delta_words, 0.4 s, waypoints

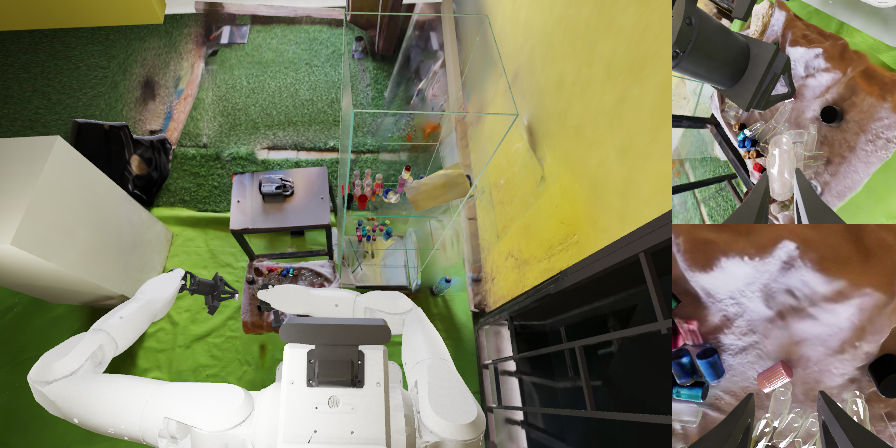R -242 1474 329, 1 99 10, -97 4 -22, 38. L -383 1357 335, 75 66 -4, -57 62 -54, 15. Camera 1524, -1 91 41, 100 1 0

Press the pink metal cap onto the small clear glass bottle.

R right 5 up 3 away 11 tipnear 2 ccw 17 open 1 L right 0 tipaway 0 close 15
